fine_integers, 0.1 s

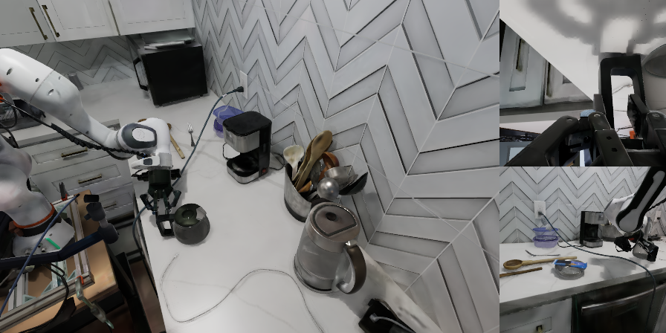R 378 -324 63, -32 -69 -65, 90 -43 1, 23. Camera 332 -927 745, 42 63 -65, 83 -56 0
37781,-32409,6297,21140,13303,-9672,2341

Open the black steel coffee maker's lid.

39315,-30154,12555,21057,13448,-9818,2389
